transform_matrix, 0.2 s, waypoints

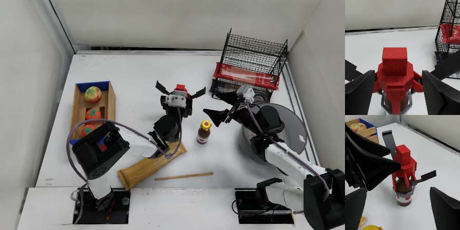R 303 -107 230, 60 80 9, 80 -60 -1, 80. L 360 11 191, 98 -19 11, -19 -98 4, 60. Camera -155 46 951, 49 -1 -87, 0 -100 1
right matrix: -0.051 0.801 0.597 0.303 -0.080 -0.599 0.797 -0.107 0.996 -0.007 0.094 0.230; gripper: 0.080
left matrix: -0.101 -0.191 0.977 0.360 0.058 -0.981 -0.185 0.011 0.993 0.038 0.110 0.191; gripper: 0.060

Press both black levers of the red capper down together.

right matrix: -0.052 0.800 0.597 0.303 -0.079 -0.600 0.796 -0.107 0.996 -0.006 0.094 0.230
left matrix: -0.099 -0.178 0.979 0.342 0.042 -0.984 -0.175 0.018 0.994 0.023 0.104 0.196
